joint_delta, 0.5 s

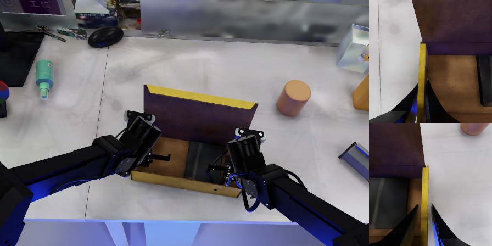R joints 24 96 52 -16 16 25, 365 -183 38, 53 -4 -85, -7 -100 0, 24. L joints -36 108 69 -19 -18 -26, 391 81 36, 53 -4 -84, -9 -100 0, 8. Camera -4 -1 857, 51 -3 -86, 6 -100 7

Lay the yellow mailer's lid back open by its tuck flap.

R549372514343528544501 L501501498499503495492
